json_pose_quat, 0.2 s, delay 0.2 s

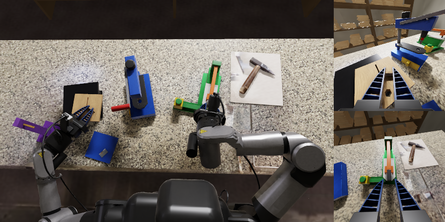R 433 -136 183, 71 -13 -69, -19 -98 -1, 31. L 432 403 129, 83 -51 -24, -53 -85 0, 19. Camera 147 1 1083, 28 5 -96, 2 -100 -4
{"right": {"position": [0.433, -0.136, 0.183], "rotation": [0.035, 0.916, -0.089, 0.390], "gripper": 0.031}, "left": {"position": [0.432, 0.403, 0.129], "rotation": [0.167, 0.757, -0.217, 0.593], "gripper": 0.019}}

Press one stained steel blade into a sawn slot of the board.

{"right": {"position": [0.433, -0.136, 0.182], "rotation": [0.035, 0.916, -0.089, 0.391], "gripper": 0.032}, "left": {"position": [0.431, 0.403, 0.121], "rotation": [0.167, 0.760, -0.218, 0.590], "gripper": 0.018}}
